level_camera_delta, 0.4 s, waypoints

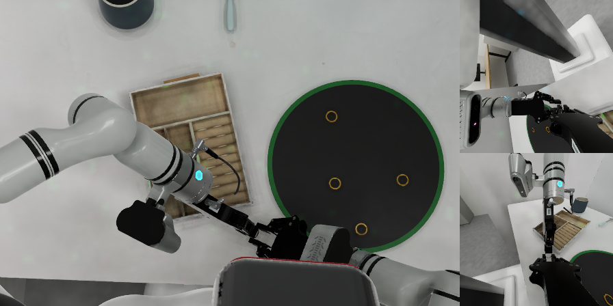R 48 1015 76, -65 70 31, 43 0 90, 18. L 26 1003 86, 63 72 -30, -65 69 32, 10. Camera 1067, 0 98 20, 100 0 0

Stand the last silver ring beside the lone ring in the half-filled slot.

R500500500500500500495 L502504500500500500501
